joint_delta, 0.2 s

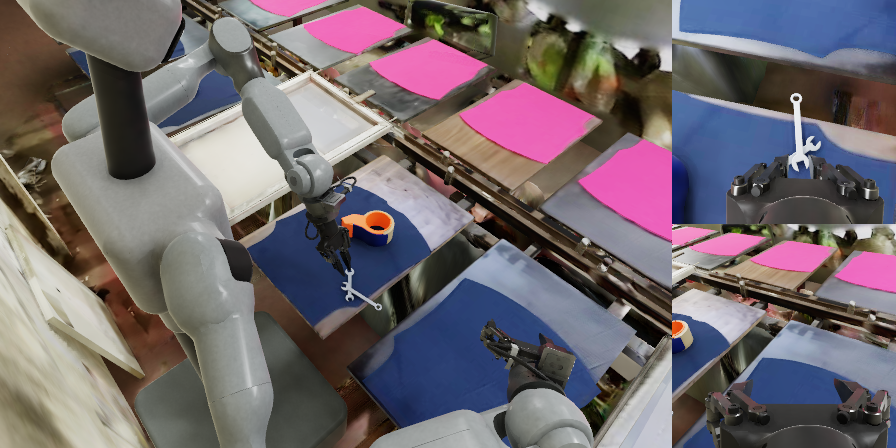R joints 69 -28 -81 88 37 -31 -72, 409 -560 248, 70 42 -58, 50 -86 -2, 89. L joints -38 -81 88 -105 -108 39 -18, 338 -162 78, 9 -40 -91, -98 -20 0, 24. Camera -112 -634 997, 44 50 -75, 76 -66 1

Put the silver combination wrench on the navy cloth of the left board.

L519477506525500491491499
